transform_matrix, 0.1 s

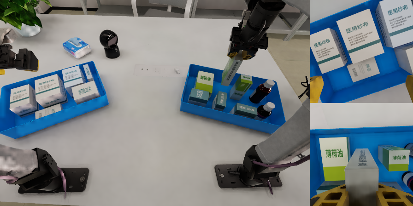R 351 -304 209, 23 -9 -97, -33 -95 2, 21. L 286 421 213, 35 3 -93, 10 -99 1, 94. Camera -82 -1 540, 58 -2 -82, -2 -100 1
right matrix: 0.917 -0.326 0.229 0.351 -0.312 -0.945 -0.094 -0.304 0.247 0.015 -0.969 0.209; gripper: 0.021
left matrix: 0.930 0.104 0.354 0.286 0.101 -0.994 0.027 0.421 0.355 0.010 -0.935 0.213; gripper: 0.094

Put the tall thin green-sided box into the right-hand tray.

right matrix: 0.909 -0.315 0.274 0.369 -0.308 -0.949 -0.068 -0.315 0.281 -0.023 -0.959 0.183; gripper: 0.000
left matrix: 0.906 0.046 0.420 0.283 0.042 -0.999 0.020 0.406 0.421 0.000 -0.907 0.233
